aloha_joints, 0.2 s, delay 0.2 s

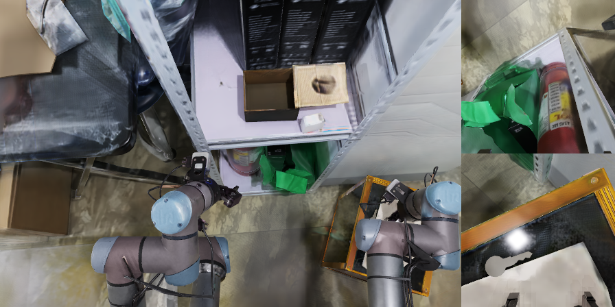R joints -66 -87 -104 -79 90 -233, 477 -245 446, 0 0 -100, 97 -23 0, 57. L joints -59 -36 -114 -95 76 29, 271 239 610, 48 -1 -88, 0 100 -1, 87. Camera 138 59 1555, 22 20 -96, 52 -85 -6
[-1.026, -0.626, -1.996, -1.660, 1.318, 0.498, 1.00, -1.154, -1.517, -1.813, -1.376, 1.574, -4.058, 0.65]

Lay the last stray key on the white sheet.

[-1.026, -0.626, -1.996, -1.660, 1.318, 0.498, 1.00, -1.058, -1.456, -1.870, -1.381, 1.575, -4.314, 0.65]
